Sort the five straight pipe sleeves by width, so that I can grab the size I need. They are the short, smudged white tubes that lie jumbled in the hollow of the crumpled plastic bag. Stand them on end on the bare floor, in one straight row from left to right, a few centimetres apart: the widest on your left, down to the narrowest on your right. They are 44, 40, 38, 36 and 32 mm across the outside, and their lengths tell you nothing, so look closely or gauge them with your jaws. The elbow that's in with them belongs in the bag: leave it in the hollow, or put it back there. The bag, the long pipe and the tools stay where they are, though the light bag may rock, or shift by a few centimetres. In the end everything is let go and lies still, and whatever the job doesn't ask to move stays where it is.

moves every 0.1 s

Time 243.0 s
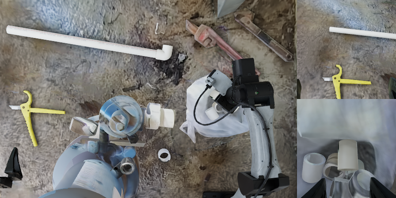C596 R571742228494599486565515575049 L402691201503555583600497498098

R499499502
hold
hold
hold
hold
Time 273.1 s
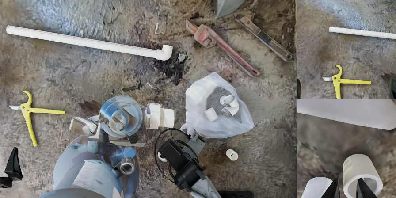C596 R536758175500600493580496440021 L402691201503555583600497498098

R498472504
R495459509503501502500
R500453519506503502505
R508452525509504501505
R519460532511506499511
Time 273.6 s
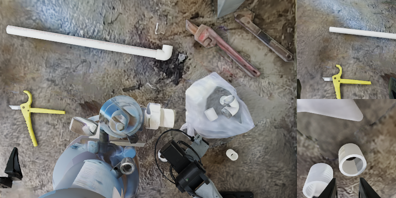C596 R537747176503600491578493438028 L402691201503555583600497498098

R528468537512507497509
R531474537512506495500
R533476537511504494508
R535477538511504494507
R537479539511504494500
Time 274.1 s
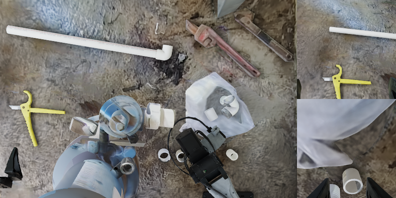C596 R549741189507600500570495429041 L402691201503555583600497498098

R528483529509502495500
R528484528508501494508
R530483531508502493508
R536482536509504492500
R529486527506502493500
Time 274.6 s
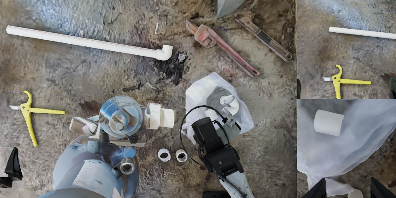C596 R559737200513599507565497424049 L402691201503555583600497498098

R529489526506502493508
R529490527506503493508
R530490527507504493500
R526489524507503493500
R522492521506502494500
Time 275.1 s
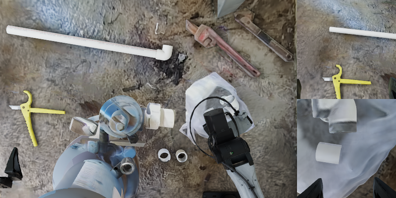C596 R568737207519598510561496421056 L402691201503555583600497498098

R519494520506501495500
R518496518505501495500
R516495515504501495500
R515496513503501496500
R512495512504500496500
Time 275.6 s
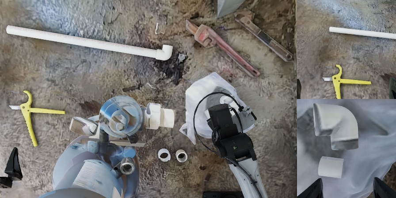C596 R572738210521597512559497419056 L402691201503555583600497498098

R511496511504500497500
R510498509503500497500
R511500507502500497500
R511500505501500497500
R510500503500500496500
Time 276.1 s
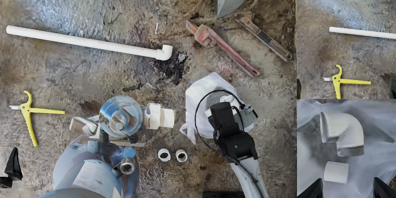C596 R572738213521597515559500419056 L402691201503555583600497498098

R509500502500500496500
R509500502500500497500
R509499501500500497500
R508499501500500497500
R507499501
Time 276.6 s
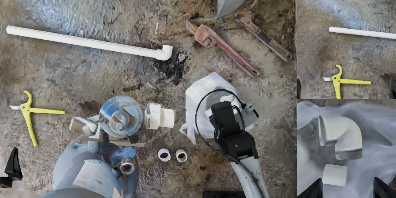C596 R573738213523596515559499419056 L402691201503555583600497498098

R505499501
R503499501
hold
hold
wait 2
R502506499501499500506
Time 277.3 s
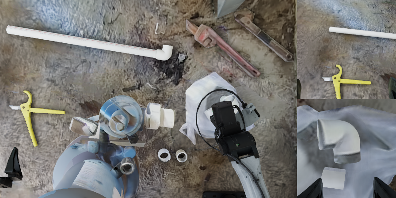C596 R575739214524596515559498419058 L402691201503555583600497498098

R505514498501499500506
R508523497500499499505
R509523497
R507517498
R506516498
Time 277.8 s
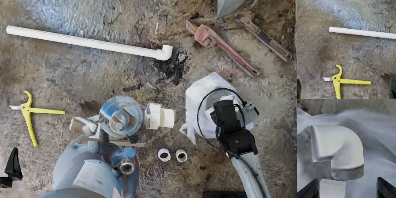C596 R577746215524595517559499419064 L402691201503555583600497498098

R505516498
R504516498
R503512497
R502511497
R502511497
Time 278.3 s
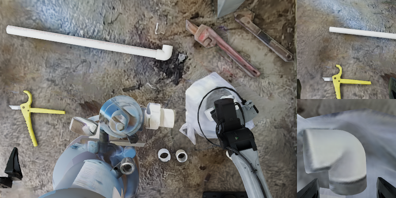C596 R578750215525595517560499420064 L402691201503555583600497498098

R503511497
R502509499
R501506502
R500505503
R500502504
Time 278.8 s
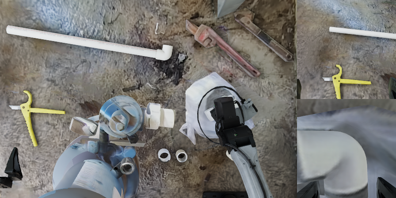C596 R579753215525596515560497420064 L402691201503555583600497498098

R500499504
R499497504
R499497504
R499497504
R499497504
R499497503
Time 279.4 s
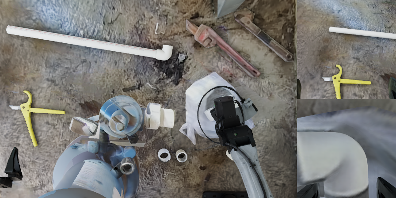C596 R579753215525596515560497420064 L402691201503555583600497498098

R499497503
R499497503
R499498503
R499499501
hold
hold
